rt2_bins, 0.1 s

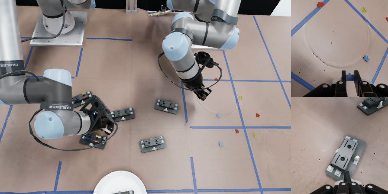R 529 -69 20, -41 48 -78, 76 65 0, 0. L 448 292 76, 9 52 -85, 74 54 40, 16. Camera 871 14 798, -50 6 -86, 2 100 6

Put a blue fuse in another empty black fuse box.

0 128 128 128 128 128 128 254 128 127 129 127 125 130 254
